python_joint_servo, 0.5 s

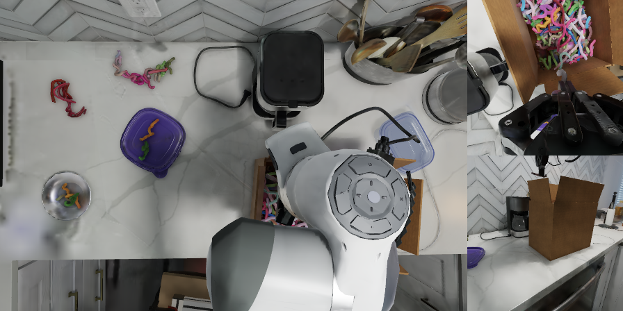R joints 0 -3 3 -86 1 82 -76, 522 35 357, -2 0 -100, -98 20 2, 6. Camera 542 154 967, 3 -2 -100, 15 -99 3
arm.servo_j([-0.006, -0.054, 0.058, -1.507, 0.017, 1.436, -1.322])
arm.gripper.move(0.006)

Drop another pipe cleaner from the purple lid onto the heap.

arm.servo_j([-0.052, -0.169, -0.003, -1.760, 0.017, 1.593, -1.439])
arm.gripper.move(0.000)
